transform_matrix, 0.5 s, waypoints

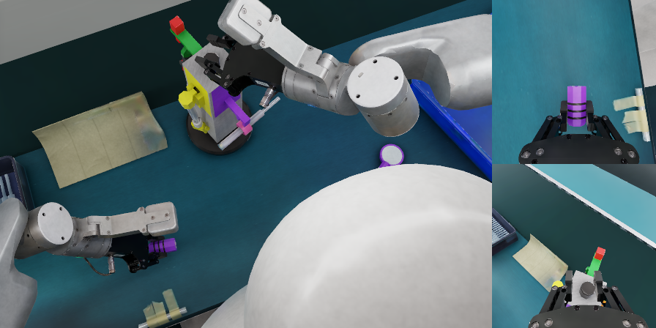R 420 -2 356, 70 54 -46, 65 -75 11, 26. L 254 184 63, -17 -48 -86, -98 19 8, 21. Camera 86 84 1034, 25 -10 -96, -37 -93 0
right matrix: 0.286 0.651 0.703 0.420 0.377 -0.751 0.541 -0.002 0.881 0.110 -0.460 0.356; gripper: 0.026
left matrix: -0.121 -0.979 -0.167 0.254 -0.854 0.188 -0.485 0.184 0.506 0.084 -0.858 0.063; gripper: 0.021

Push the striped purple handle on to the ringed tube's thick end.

right matrix: -0.298 0.708 0.640 0.435 0.524 -0.440 0.730 -0.041 0.798 0.552 -0.240 0.376
left matrix: 0.079 -0.985 -0.151 0.280 -0.858 0.010 -0.513 0.143 0.507 0.170 -0.845 0.102; gripper: 0.000
